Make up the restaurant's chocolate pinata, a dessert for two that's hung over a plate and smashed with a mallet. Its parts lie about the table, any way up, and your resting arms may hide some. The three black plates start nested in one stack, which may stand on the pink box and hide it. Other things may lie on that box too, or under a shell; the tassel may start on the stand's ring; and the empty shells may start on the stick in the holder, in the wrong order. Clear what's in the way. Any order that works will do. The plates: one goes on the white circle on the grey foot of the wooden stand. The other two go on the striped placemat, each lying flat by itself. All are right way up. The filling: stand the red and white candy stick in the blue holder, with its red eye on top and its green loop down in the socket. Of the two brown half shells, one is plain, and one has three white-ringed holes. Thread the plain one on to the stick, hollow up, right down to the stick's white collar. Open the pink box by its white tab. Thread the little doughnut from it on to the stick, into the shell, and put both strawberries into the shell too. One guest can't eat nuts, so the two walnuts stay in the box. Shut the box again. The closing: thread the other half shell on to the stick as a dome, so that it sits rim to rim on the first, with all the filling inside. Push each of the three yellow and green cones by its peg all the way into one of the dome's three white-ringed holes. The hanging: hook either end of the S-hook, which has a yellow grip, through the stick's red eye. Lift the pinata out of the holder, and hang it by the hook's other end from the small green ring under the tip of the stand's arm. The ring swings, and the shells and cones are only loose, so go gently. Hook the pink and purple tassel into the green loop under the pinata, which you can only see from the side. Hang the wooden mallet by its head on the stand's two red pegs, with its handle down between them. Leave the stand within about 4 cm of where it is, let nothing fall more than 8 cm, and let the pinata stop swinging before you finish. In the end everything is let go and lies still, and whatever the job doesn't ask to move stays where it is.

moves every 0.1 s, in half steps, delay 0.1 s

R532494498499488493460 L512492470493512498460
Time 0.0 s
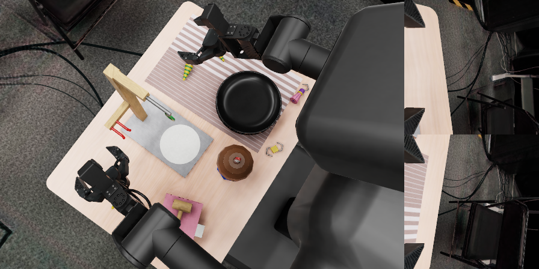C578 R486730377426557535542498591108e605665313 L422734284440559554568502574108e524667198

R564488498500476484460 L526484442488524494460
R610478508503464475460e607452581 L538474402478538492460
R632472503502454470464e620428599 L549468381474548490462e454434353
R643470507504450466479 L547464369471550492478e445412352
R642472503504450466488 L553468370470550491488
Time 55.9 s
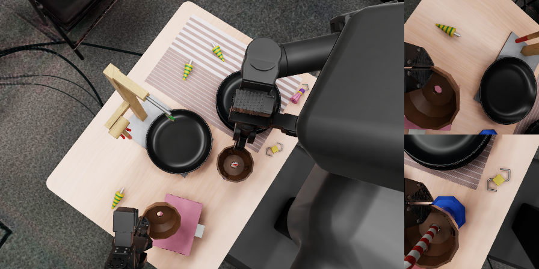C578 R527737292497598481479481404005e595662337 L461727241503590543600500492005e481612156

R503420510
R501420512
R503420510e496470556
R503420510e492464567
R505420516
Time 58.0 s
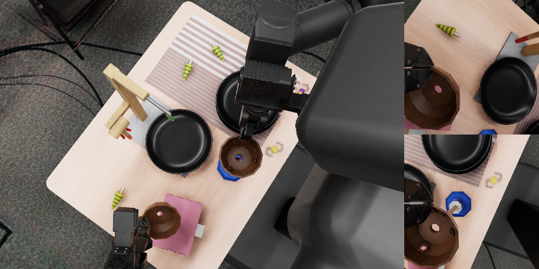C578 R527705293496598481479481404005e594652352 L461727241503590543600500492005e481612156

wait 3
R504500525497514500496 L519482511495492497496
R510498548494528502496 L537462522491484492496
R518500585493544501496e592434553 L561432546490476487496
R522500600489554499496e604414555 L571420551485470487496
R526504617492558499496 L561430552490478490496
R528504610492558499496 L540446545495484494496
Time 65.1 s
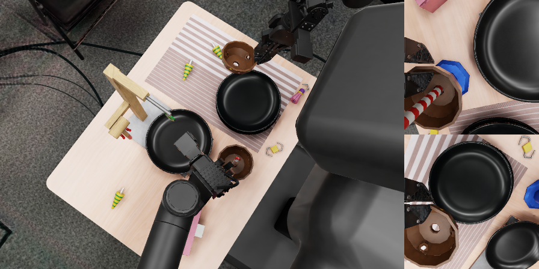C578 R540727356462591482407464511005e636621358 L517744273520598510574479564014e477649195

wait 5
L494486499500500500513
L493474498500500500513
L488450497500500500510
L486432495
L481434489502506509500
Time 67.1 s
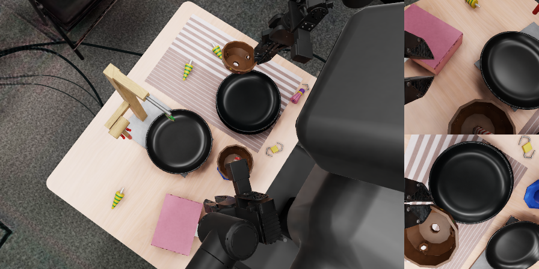C578 R540727356462591482407464511005e636621358 L507738252457589516589539526027e483649186

L507532441496532544500e570524460
L512534440494530541500
L510534439495528539500
L506534442496530544500
L506534439496530544500e569512474
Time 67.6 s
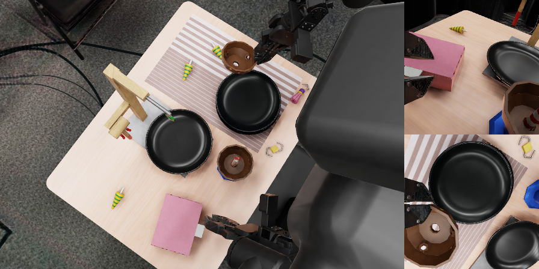C578 R540727356462591482407464511005e636621358 L506744240430564532569573504027e497654179

L507532441495528539500
L506532442494526538500
L503522462497520528500
L507518469495510517500
L503508488499504508500e528502493
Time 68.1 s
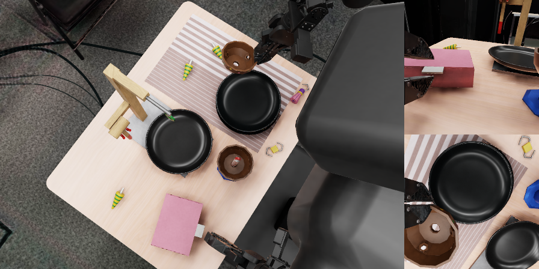C578 R540727356462591482407464511005e636621358 L505750229422541547541591490027e510656176

L503504495e515498493
L503502495
hold
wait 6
L481510512
L463516521
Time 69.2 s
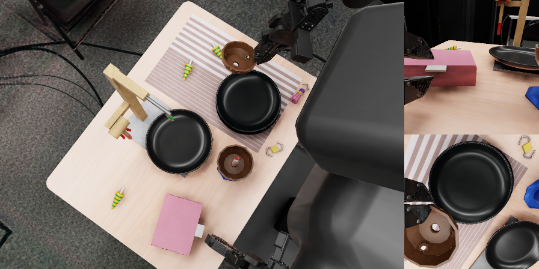C578 R540727356462591482407464511005e636621358 L506751228422540548539591489027e513657175

L454516529
L457514526e507500499
L472490517500500497500e509486475
L488466497
L493450498498498491500
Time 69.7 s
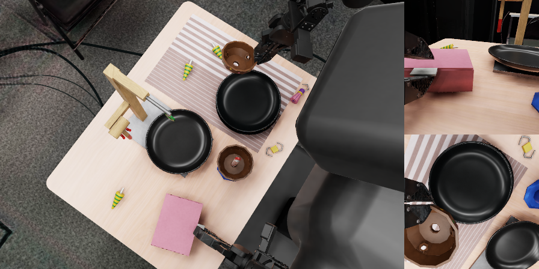C578 R540727356462591482407464511005e636621358 L498752233422541548540591488027e511655174

L491444505497500487500
L479432509495500481500e461444447
L467424513494500477500e451434447
L457422513495498474500
L450428517493500472500
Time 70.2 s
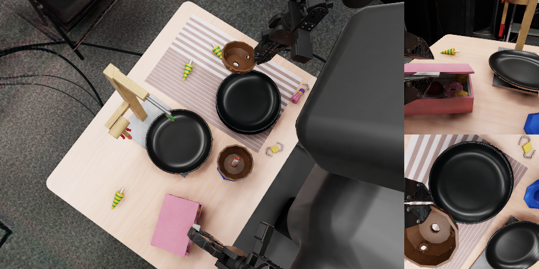C578 R540727356462591482407464511005e636621358 L494738234431556545555582483027e502643163

L436432525493500472500
L428438528493500472500
L421448529495500474500
L420456527495500474500
L439468522498500484500
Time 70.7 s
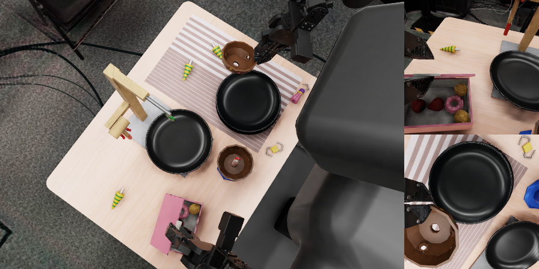C578 R540727356462591482407464511005e636621358 L481726237451578539577560477027e485624158

L436474525498500484500
L436486522493500472500
L435480521497498487500
L445486518499498493500
L461500512495500484500
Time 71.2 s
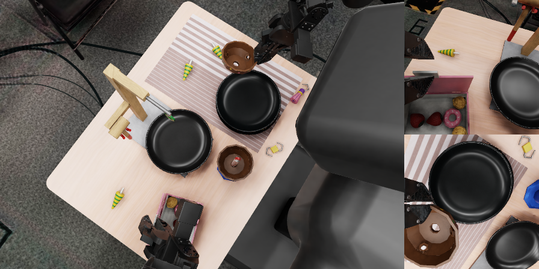C578 R540727356462591482407464511005e636621358 L468722242467588535587543475027e478614158

L443498514495500484500
L443500514496500485500
L466478502498498494500
L489454493
L507464477499500496500
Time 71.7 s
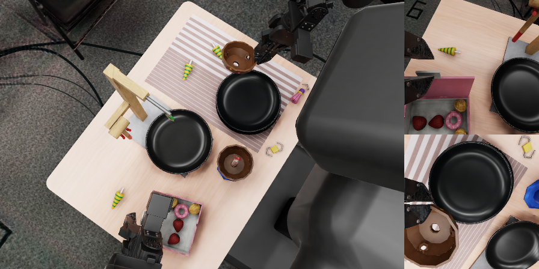C578 R540727356462591482407464511005e636621358 L461720243478592531592530474027e476611159

L507484469499502493500
L505496468498500494500
L507502469496500495500
L507502477498500494500
L504500479498500494500
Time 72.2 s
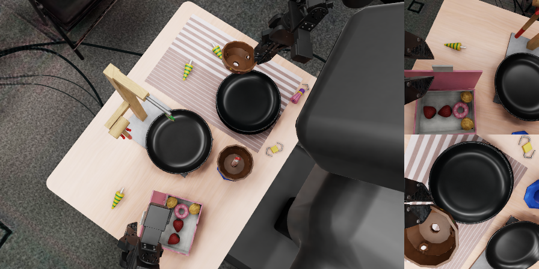C578 R540727356462591482407464511005e636621358 L463717237484594531593525473027e477602156

L504500482
L504500482498500497500
L505502483498500497500
L503502485498498497500
L503500490
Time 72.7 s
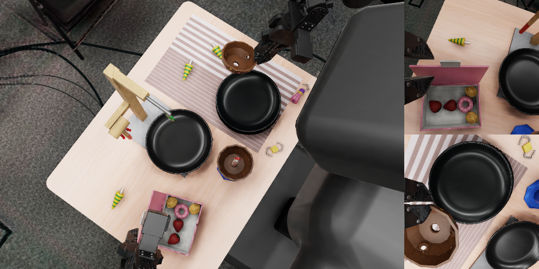C578 R540727356462591482407464511005e636621358 L464717233487595530594522473027e478599155

L501500494
hold
hold
L527500512498500497525
L557500527495500494525
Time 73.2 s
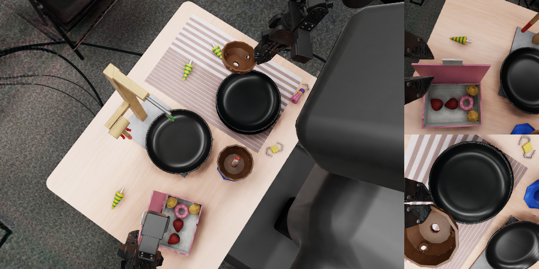C578 R540727356462591482407464511005e636621358 L465717232487595528594520473030e478600156

L571526546494502489519
L569554545491502489507
L553590535490500487500
L538616523490498487500
L530624509487498487500
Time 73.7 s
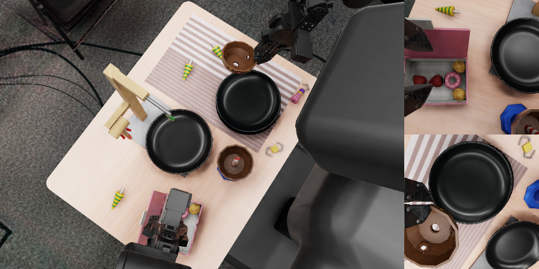C578 R540727356462591482407464511005e636621358 L479731241496598521596509472052e476620163

L532618508487500487500
L519582508492500493500
L511552507495500497500
L502524503
L498506504
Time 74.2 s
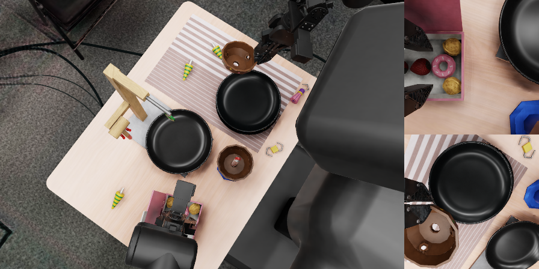C578 R540727356462591482407464511005e636621358 L485752242504599513596500472052e478636173

L495498504
L495498504
L497500502
L497500502
L497500502
L497500502
L497500502
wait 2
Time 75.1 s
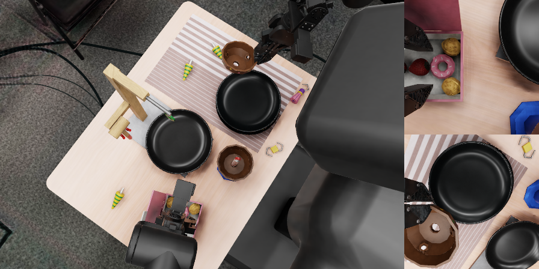C578 R540727356462591482407464511005e636621358 L485753242504599513596500472052e478637174

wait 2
L500504503
L500510503
L501512502
L500514500
L501514502
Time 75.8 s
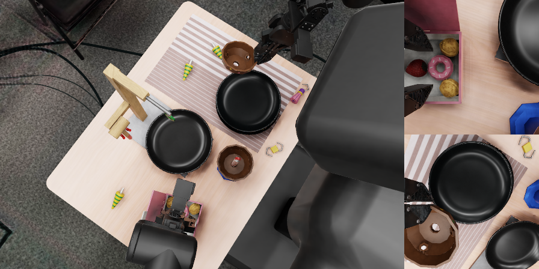C578 R540727356462591482407464511005e636621358 L485754243504599513596500472052e478638175

L501512502
L501512502
L500514500
L500512500
L503512500
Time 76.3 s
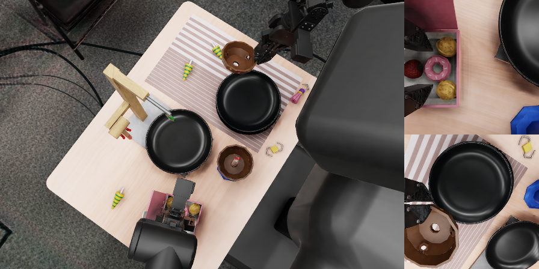C578 R540727356462591482407464511005e636621358 L484758244504599513596500472052e479640176

L503514500
L503514500
L503514498
L504514499
L504516499
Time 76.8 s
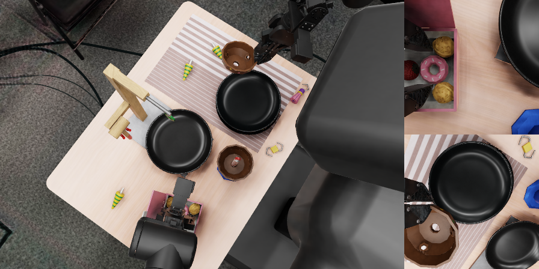C578 R540727356462591482407464511005e636621358 L484761245504599514596500472052e479641178

L504516499
L506516498
L505510496
L505504496
L503500498
